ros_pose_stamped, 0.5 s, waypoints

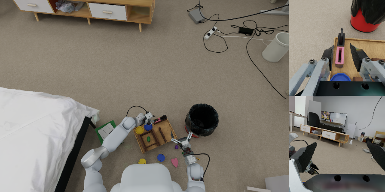R 434 -225 457, 94 28 20, 25 -95 18, 101. L 601 -98 218, 37 -72 -58, -90 -45 -1, 36. Camera 46 -5 1562, 50 0 -87, -3 -100 -1
right_pose: {position: {x: 0.4341, y: -0.2252, z: 0.4573}, orientation: {x: -0.616, y: -0.150, z: -0.772, w: 0.040}}
right_gripper: {position: 0.1010}
left_pose: {position: {x: 0.6008, y: -0.0983, z: 0.2180}, orientation: {x: 0.756, y: -0.470, z: 0.389, w: 0.237}}
left_gripper: {position: 0.0360}

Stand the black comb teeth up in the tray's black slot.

left_pose: {position: {x: 0.6171, y: -0.1185, z: 0.2030}, orientation: {x: 0.740, y: -0.505, z: 0.374, w: 0.240}}
left_gripper: {position: 0.0359}
